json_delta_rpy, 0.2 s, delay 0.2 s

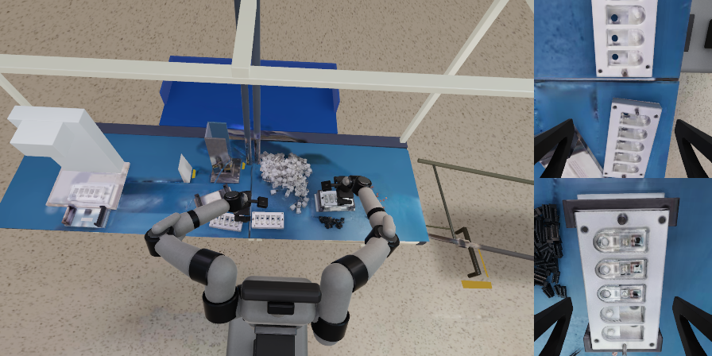R 524 -284 79, -2 13 -99, 100 8 -1, 89. L 403 139 109, -1 -14 -99, -100 -4 2, 89. Camera -99 39 1352, 48 1 -88, 6 -100 2

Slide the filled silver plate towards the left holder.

{"right": {"position": {"x": 0.2, "y": -0.6, "z": -6.7}, "grip": 1.00}, "left": {"grip": 1.00}}
